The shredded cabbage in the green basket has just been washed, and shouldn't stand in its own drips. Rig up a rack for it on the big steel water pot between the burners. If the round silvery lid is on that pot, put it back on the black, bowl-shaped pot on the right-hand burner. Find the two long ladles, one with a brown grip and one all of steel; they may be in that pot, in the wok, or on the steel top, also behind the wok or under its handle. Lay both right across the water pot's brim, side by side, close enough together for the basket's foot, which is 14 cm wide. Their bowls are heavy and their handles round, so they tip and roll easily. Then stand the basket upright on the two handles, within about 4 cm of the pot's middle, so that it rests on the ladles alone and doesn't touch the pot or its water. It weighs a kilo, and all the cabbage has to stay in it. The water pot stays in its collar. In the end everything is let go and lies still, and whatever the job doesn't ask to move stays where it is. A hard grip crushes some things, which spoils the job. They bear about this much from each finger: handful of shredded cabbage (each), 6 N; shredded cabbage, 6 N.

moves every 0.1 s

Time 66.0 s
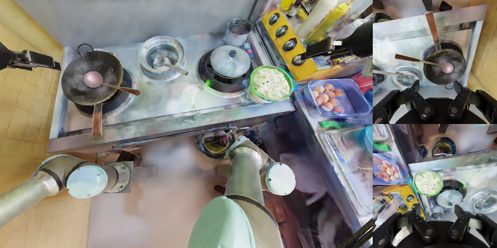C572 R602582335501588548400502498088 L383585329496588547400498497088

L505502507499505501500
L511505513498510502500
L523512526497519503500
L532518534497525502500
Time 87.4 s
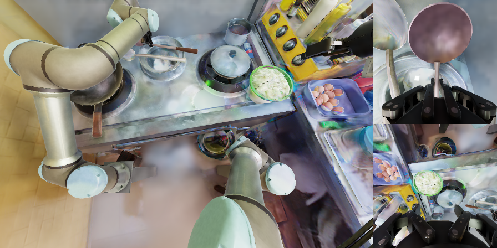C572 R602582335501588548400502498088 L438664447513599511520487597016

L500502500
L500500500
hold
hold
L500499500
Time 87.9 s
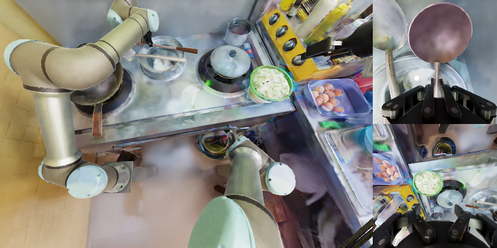C572 R602582335501588548400502498088 L438664447513599511520486597016

L500498501
L500498501
hold
hold
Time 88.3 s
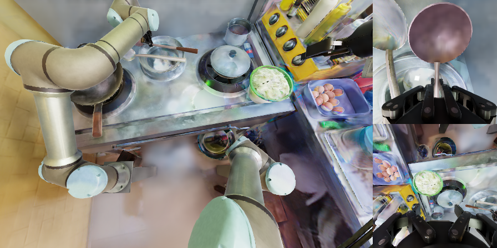C572 R602582335501588548400502498088 L439663447513599511520487597016

hold
R502503501500499500500 L500499500500500500525
R504505501499498500500 L500499500500500500525
R508511502499496500500 L500499500500500500525
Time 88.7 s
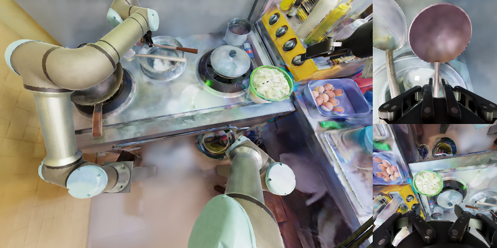C572 R603584335500588547400502496088 L438663447513599511520487597031

R510515502499495501500 L500499501501500500516
R513519502500494501500 L500491500
R515521502500493501500 L500482498
R518526502501491501500 L511471492500499498500
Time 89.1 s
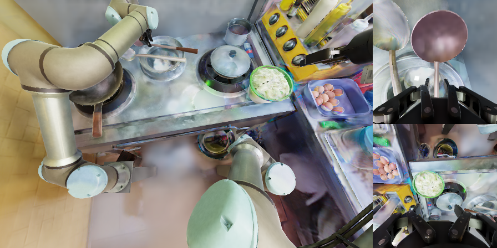C572 R608590336495588547401501488088 L439660446513598511520486597040

R520529502501490501500 L522466488501499497500
R522532502501490501500 L541469478501498495500
R523532502501489501500 L551476470500497494500
R523533501502489501500 L560483465500497493500
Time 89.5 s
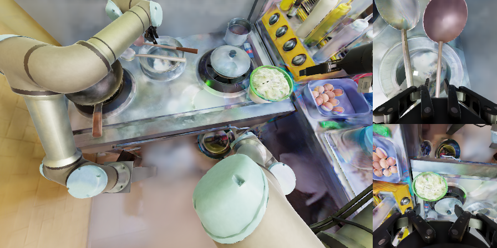C572 R616602337488587547403501474088 L453649438519597513516484597040

R523533501502489502500 L560488465499497493500
R523534501502489502500 L561493464499497494508
R523534501502488502500 L561495463498497494508
R522534500502489501500 L561496462498497494516
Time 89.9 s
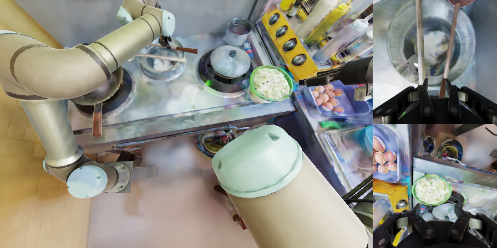C572 R624614337479586547408499460088 L476647425526596512511485598048

R522534500502489501500 L560497463498497494508
R522534500502489501500 L560497463498497494515
R522534500502489501500 L560497463498497494508
R521535500502489501500 L560497462498497494515
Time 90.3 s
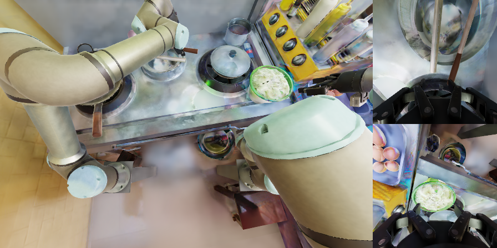C572 R632627337472584545415499448088 L498646412533594511506487599064

R520535501502489501500 L560497462498497494508
R519536501502490501500 L560498462498497494515
R518535501502490501500 L560498463498497493509
R514533501502492501500 L560498462497498494516
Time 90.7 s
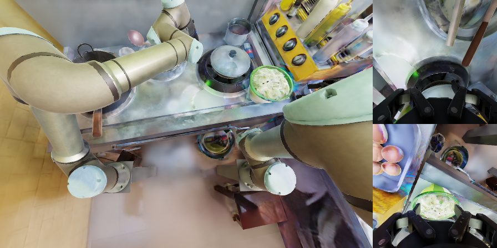C572 R639640338465583543423500437088 L520645398540591510501489599078

R511531501502493501500 L560497462497498494509
R507526502501496501500 L560498462497498494509
R505522502501496501500 L560499463497497494500
R502518503 L560501462497497494500
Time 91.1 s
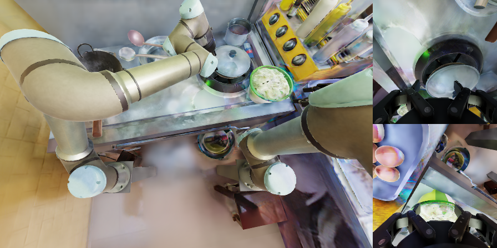C572 R642649338461582542426500432088 L543643385547588508497492600088

R501518503 L560501462497497494500
R498514503 L561501463497498494500
R497510502 L560503463497498494500
R497504501 L561505464497498494500
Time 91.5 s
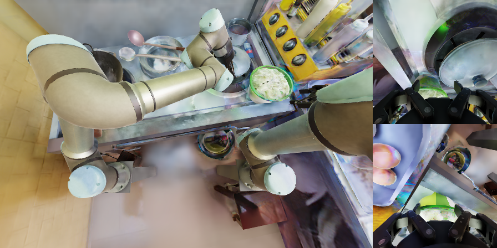C572 R641654339461582542427500432088 L565643371554584507494496600088

R499502501 L560508464497498494500
L553516471497498496500
L546523477498498497500
L528525488
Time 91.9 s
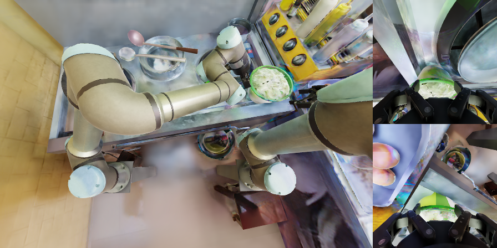C572 R641654339461582542427500432088 L583649361558581506491500600088

L516523495
L505514500
L503508500
hold
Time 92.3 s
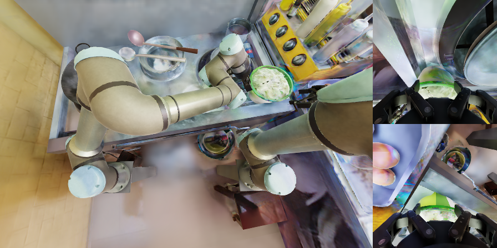C572 R641654339461582542427500432088 L586653361558581506491500600088

hold
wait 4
R499501500
L501501500
R499502500 L501502500
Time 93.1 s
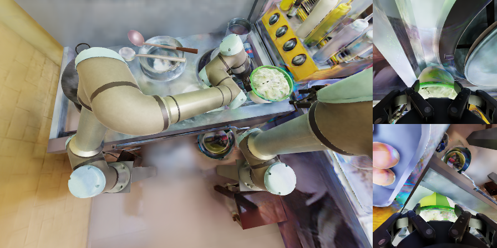C572 R641654340461582542427500432088 L586654361558581506491500600088

R499503500 L501503500
R499504501 L501503500
R498503501501500501500 L501503500
R499503501 L501503500500500499500
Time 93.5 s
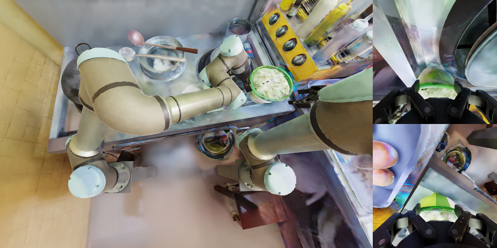C572 R641655340460581543427500432088 L587655361558581506491500600088

R499503500 L501502500
R499503500 L500503499
R499503500 L500504500
R499503500501500501500 L500504500
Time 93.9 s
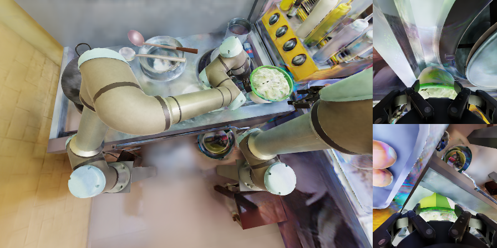C572 R641656340460581543427500432088 L587656361559581506491500600088

R499503500 L500504500
R499503501 L501502500
R499503501 L501503500
R499503501 L501503500500501500500
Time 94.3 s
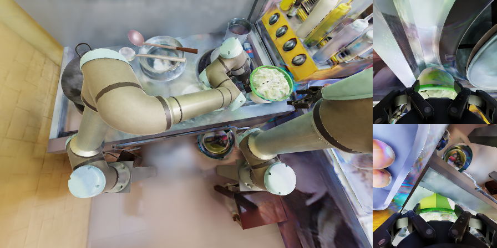C572 R640657341460580544427500432088 L587657361559581506491500600088

R499503501500499500500 L501502501
R499503501 L501502501
R499503501 L501503502
R500502501 L500503501500501500500
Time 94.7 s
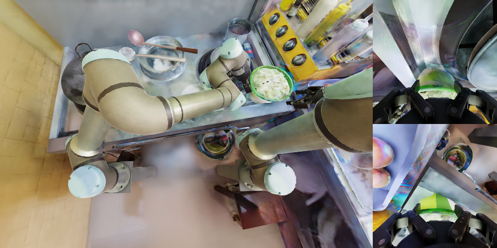C572 R640658341459580543428500431088 L588658361559580505492500600088

R500503502500499500500 L501502501
R499503502 L500502501
R500502502 L501502502
R500502501 L501502502500501500500
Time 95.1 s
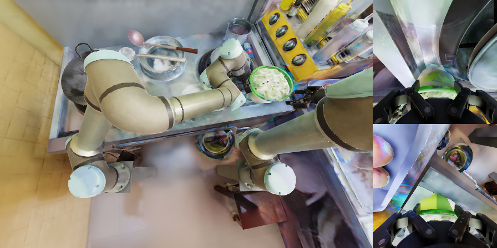C572 R640658342459580543428500431088 L588658361559580505493500600088

R499503501500499500500 L501502502
R499502501 L500502501
R499502501 L500502501
R500501501500499500500 L500502501500501500500
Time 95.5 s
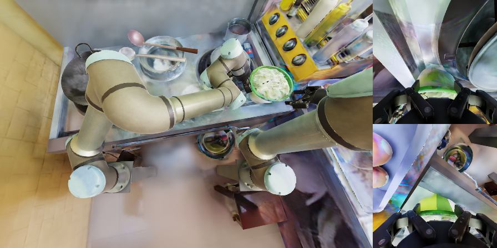C572 R640659342458580543429500430088 L589659362559580504493500600088

R501502502 L500503502
R500502502500498500500 L500503502500502500500
R500502501 L500503502
R500502501 L500502502
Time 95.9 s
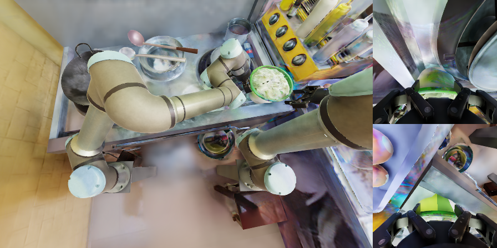C572 R640660343457580542430500429088 L589660362560580503495499600088

R500502501499499500500 L501502502500501500500
R500502502 L501502502
R500502502500498500500 L500503501500502500500
R500503501 L500503501
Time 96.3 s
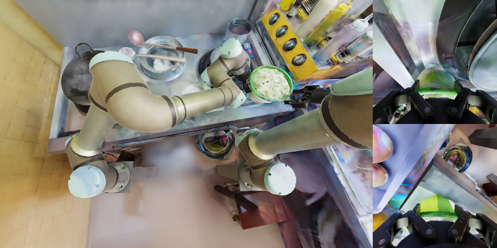C572 R640661343457580541431500428088 L590660362560580503497499600088

R501502502 L500503502500502501500
R500502502500499500500 L501502502
R500501502 L500502502
R500501501500498500500 L500502501499501500500
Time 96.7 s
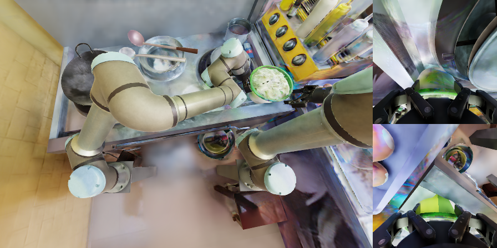C572 R640661344456580541432500427088 L590661363559581502498499600088

R500501501 L500502502
R500502502500498500500 L501502502500502500500
R500502502 L501502502
R500502502500498499500 L501502502500502500500
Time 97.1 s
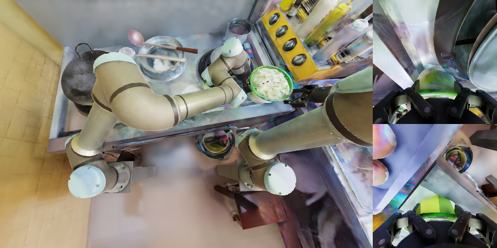C572 R640662345455580540433500426088 L591661363559580501500499600088

R500502502 L500502502
R500502502500498500500 L500502502500502500500
R501502502500498500500 L500502502500502500500
R500501502 L501502502
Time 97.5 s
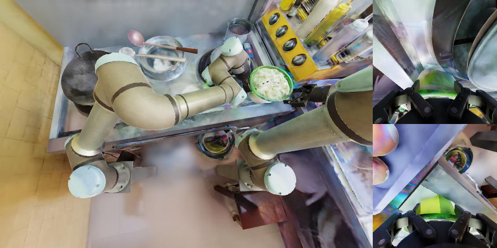C572 R640662346455580539435500424088 L591662364560580499502499600088

R500501502499498500500 L501502502500502500500
R500501502 L501502502
R500502502500498500500 L500502502500502500500
R500502502500498500500 L500502502500502500500
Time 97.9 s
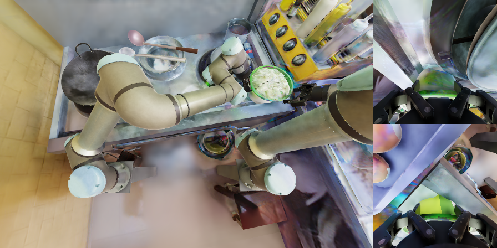C572 R640663346454580538436500423088 L592663365560580498504499600088

R500502502500497500500 L500502502500503500500
R500501502 L501501503
R500501501500498499500 L501501503499502501500
R500501502500498499500 L501502502
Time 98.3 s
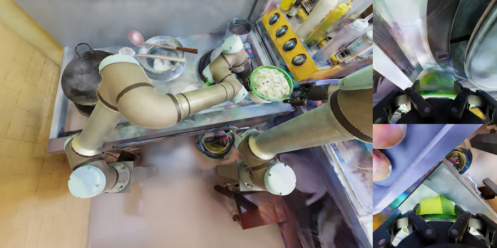C572 R640663347453580537438500421088 L593663365559580496507500600088

R501502502500497500500 L501502502500502500500
R501502502 L500502502500502500500
R500501502500498500500 L501501503500503500500
L500501502
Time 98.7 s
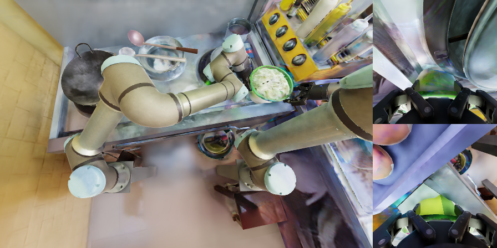C572 R640664348452580536441500420088 L593663366559580494510500600088

R500501502500498499500 L500502502
R501502501500498500500 L500501502500502500500
R501502502500497500500 L501502502
R500501502 L501501502500503500500
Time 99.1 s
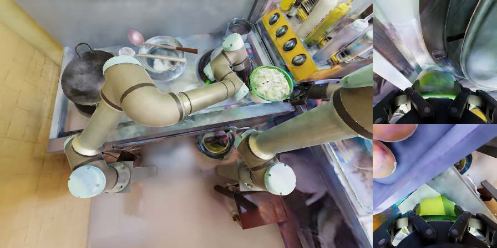C572 R640664349451580534443500418088 L594664366559580493512500599088

R500501502500497500500 L501502502
R500501502 L500501503500503500500
R501501502500497500500 L500502502
R500501502 L500501502500502500500
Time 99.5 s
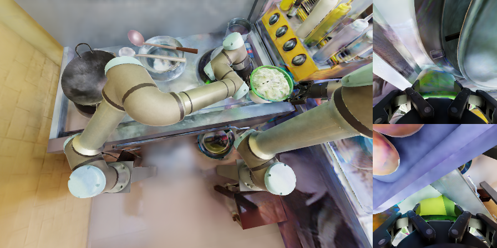C572 R640664350450580533445500417088 L594664367559580492515499599088

R500501502500497500500 L501501502500502500500
R499501502 L502501502
L501501502
R499500501 L501501501
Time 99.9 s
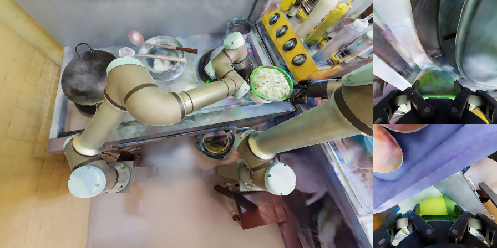C572 R640665350449580532447500415088 L595664368559580491516499599088

R498500501 L501500500
R498500501 L501501500
R500500500 L500500500
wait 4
R499500500500501500500 L501499500500499500500
R499499501500502500500
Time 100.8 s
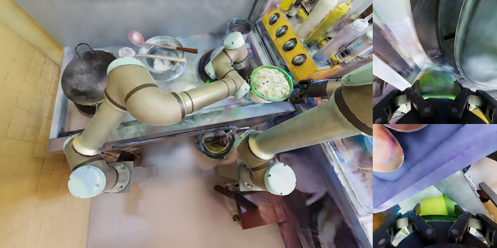C572 R640664351450580532446500416088 L595664368559580491516499599088

R499495501 L501495500
R499492500 L500491500
R499487500 L500485499
R500484500 L501480500
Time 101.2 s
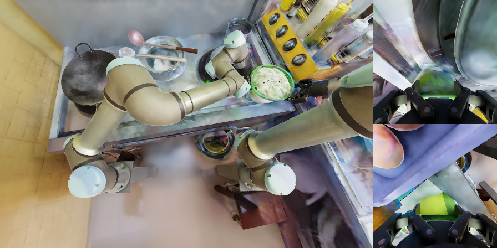C572 R639662351450580533445500416088 L595662368558581491516500599088

R499478500 L501475500
R498475500 L500471500
R496470499 L498465499
R495468499 L496463499
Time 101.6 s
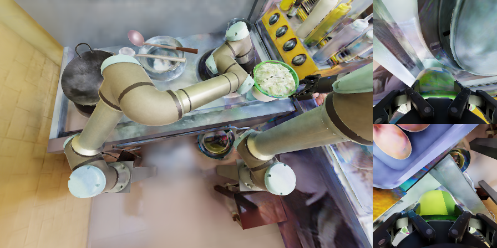C572 R639652350450580533445500416088 L594653367558581491515500599088

R491463499 L492458499
R487459498 L489454499
R484462498 L486458498500499499500
R483468499 L484466498
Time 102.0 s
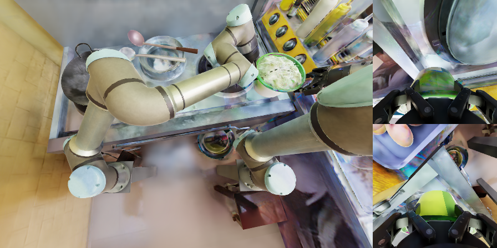C572 R634639350450580533445500416088 L590639367559581491515500599088

R485479500 L486477498
R488485500 L489481499
R493493500 L495490499
R497497500 L498494500
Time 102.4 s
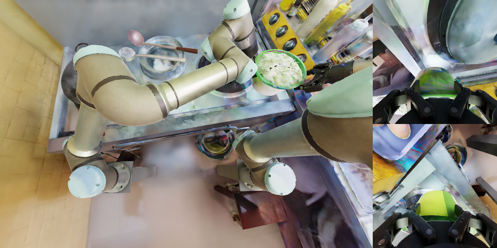C572 R631634350450580533445500416088 L586634367559580492514500599088

R499499500 L500497500
L500497500
L500497500
L500497500
L500497500
L500497500
R495495501 L497493500
R492492501 L493490500
R484486501 L486484500
R480484501 L481481499
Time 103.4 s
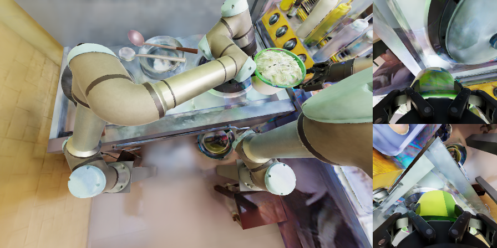C572 R628631350450580533445500416088 L583632367559580492514500599088

R471482502 L472479500
R466483503500499500500 L467480501
R461484505 L463482503500499500500
R461486506 L462483504
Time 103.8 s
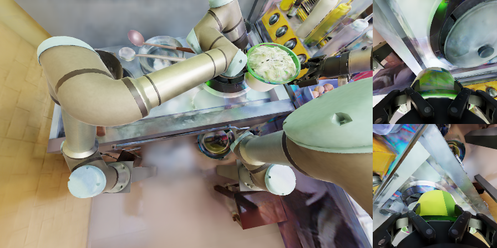C572 R616625351450580532446500416088 L571626368559581492514500599088

R460489507499499500500 L461486505
R460491507 L461487506500499499500
R460493509499498500500 L461490507
R460494509 L461490507499498499500
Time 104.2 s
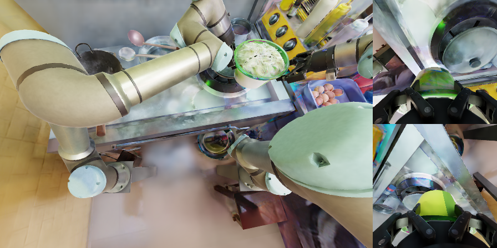C572 R601622354450581531447499415088 L556622370559581492512501599088

R459495511 L461492509
R459496511500498501500 L461494509
R460498513 L461496510500499500500
R460499513 L461496510
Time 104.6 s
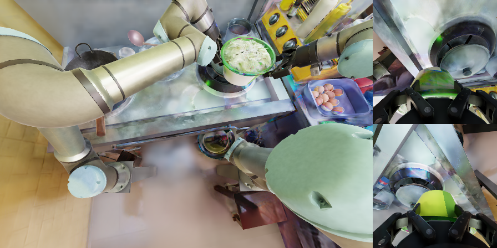C572 R587621358449581529449499414088 L542621374559581493510501599088

R460499515499499500500 L461496511499498499500
R460499515499498500500 L461497512
R461499516 L462497512499498499500
R462499516499498500500 L463497513
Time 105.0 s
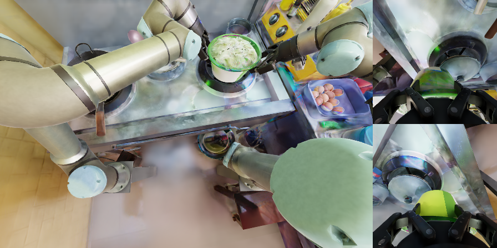C572 R573621364448581528450498413088 L527621378559580493508503600088

R462499518 L463497514499498500500
R462500519499498500500 L463498515
R463500519500498501500 L463498515
R463500520500497501500 L464498516500499499500
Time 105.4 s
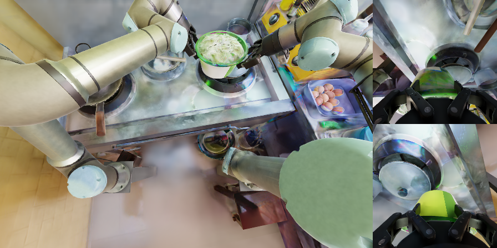C572 R559621370448581525452496412088 L513621384559580493506503600088

R463499521 L464498516499498500500
R463499521499498500500 L464498517
R477500513 L478497511
R490500505 L492497505
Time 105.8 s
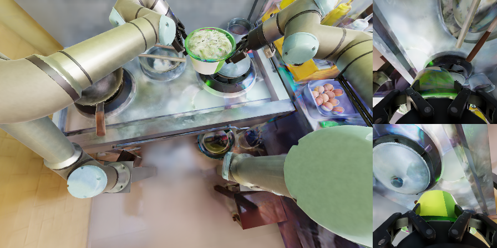C572 R549621377447581523454495411088 L502621389559581494504504600088

L501498499
L501499499
L501499499
L501499499
L501499499
L501499499
R486499508 L488499506500499499500
R474499516500499500500 L475499513
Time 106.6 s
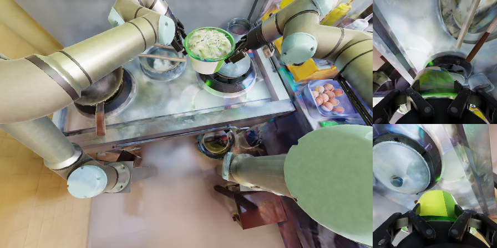C572 R546621378447581523454495411088 L500621391559580494504504600088

R464500522500498500500 L465500519499498499500
R465500522500498500500 L466500519
R464500523499498500500 L466500520
R464500523 L466500520500499500500
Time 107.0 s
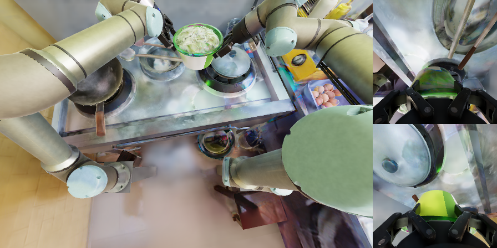C572 R533621386446582521456494411088 L487622398559580494502505600088

R464500523500498500500 L466500520
R465501523500498500500 L466500520499498500500
R465500523 L466500521
R465501523499498500500 L467500521
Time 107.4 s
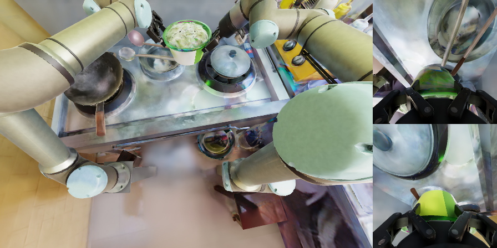C572 R521622395446582520457494410088 L474622405559580495500506600088

R465500523 L467500522500499499500
R465501524 L467501522
R465501524500499501500 L467501522499499500500
R464501523 L467501522
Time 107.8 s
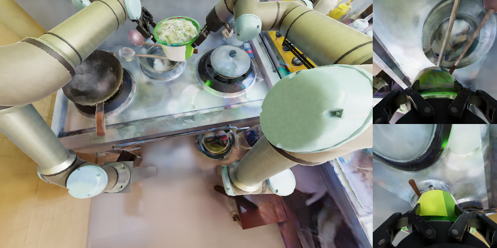C572 R508623404446582518459493409088 L461623413559580495499507600088

R465501524 L467501522499499500500
R465501523500499500500 L467502522
R465502524 L468501522
R465502523 L468502523
